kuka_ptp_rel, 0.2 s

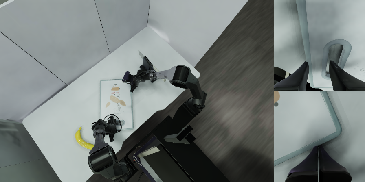R joints 31 123 -74 -2 32 2, 379 -90 13, 21 12 -97, 49 -87 0, 0. L joints -14 103 -41 -24 45 -47, 213 188 24, -24 -24 -94, 80 -59 -5, 36. Camera 75 134 1095, 22 -19 -96, -64 -77 0

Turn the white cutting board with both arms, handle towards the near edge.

R: PTP_REL {A1 -0.26, A2 2.73, A3 -4.34, A4 -0.36, A5 -0.97, A6 0.43}
L: PTP_REL {A1 -4.16, A2 -1.49, A3 2.52, A4 -4.17, A5 -3.61, A6 -7.19}
L: GRIP(31.5)
